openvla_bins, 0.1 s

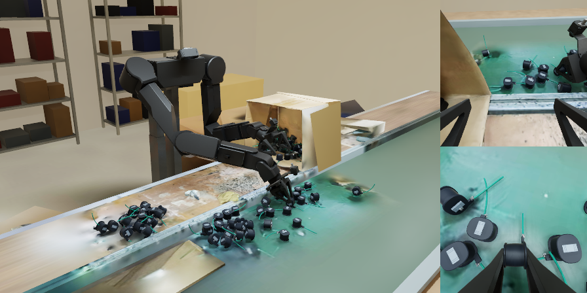R 269 205 1457, 57 82 -2, -46 30 -83, 24. L 268 16 1643, 63 57 -52, -74 25 -62, 99. Camera 700, 0 -94 -34

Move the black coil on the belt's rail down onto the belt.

128 128 128 128 128 128 0 128 128 128 128 128 128 252
